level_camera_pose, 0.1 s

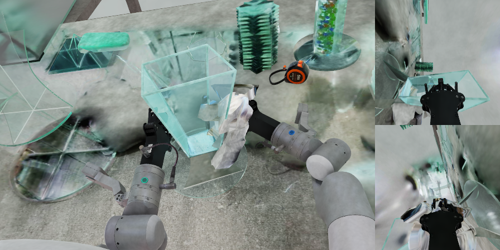R -8 571 590, -71 -4 70, -23 96 -17, 26. L -155 480 499, 14 -5 99, -14 -99 -3, 0. Camera 704, -15 71 69, 98 20 0
R498643398429496570477596483026 L461620375514495599486401497000

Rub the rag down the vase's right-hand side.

R496646396427499569480596480000 L462620374516495599486401497000
